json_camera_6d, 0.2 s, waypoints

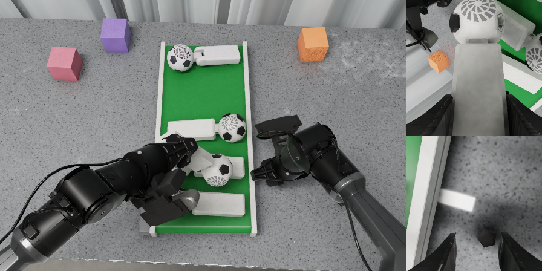R 161 85 851, -7 32 95, 96 -23 15, 37. L -40 27 697, 50 -21 84, -75 37 55, 44. Camera 850, -1 -42 -91
{"right": {"position": [0.161, 0.085, 0.851], "rotation": [-0.264, -0.920, 0.290, 0.962, -0.229, 0.149], "gripper": 0.037}, "left": {"position": [-0.040, 0.027, 0.697], "rotation": [0.424, 0.905, -0.026, -0.753, 0.368, 0.546], "gripper": 0.044}}

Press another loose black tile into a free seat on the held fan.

{"right": {"position": [0.173, 0.093, 0.856], "rotation": [-0.258, -0.901, 0.349, 0.966, -0.234, 0.112], "gripper": 0.037}, "left": {"position": [-0.040, 0.027, 0.696], "rotation": [0.424, 0.905, -0.025, -0.753, 0.368, 0.545], "gripper": 0.000}}
